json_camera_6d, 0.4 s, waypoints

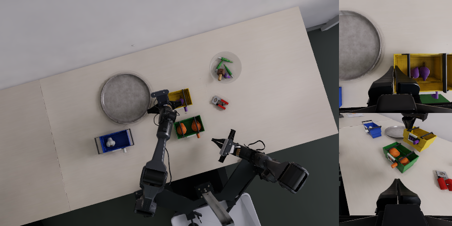R 223 136 1405, -73 -28 62, 38 -92 3, 0. L -32 -49 1399, -11 -28 96, 97 -25 3, 3. Camera 1481, 0 -4 -100
{"right": {"position": [0.223, 0.136, 1.405], "rotation": [-0.559, -0.262, -0.786, 0.384, -0.923, 0.034], "gripper": 0.000}, "left": {"position": [-0.032, -0.049, 1.399], "rotation": [-0.228, -0.928, -0.294, 0.968, -0.249, 0.034], "gripper": 0.003}}

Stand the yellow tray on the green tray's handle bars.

{"right": {"position": [0.224, 0.136, 1.405], "rotation": [-0.560, -0.262, -0.786, 0.384, -0.923, 0.033], "gripper": 0.000}, "left": {"position": [0.003, 0.003, 1.328], "rotation": [-0.255, -0.919, -0.300, 0.962, -0.271, 0.014], "gripper": 0.000}}
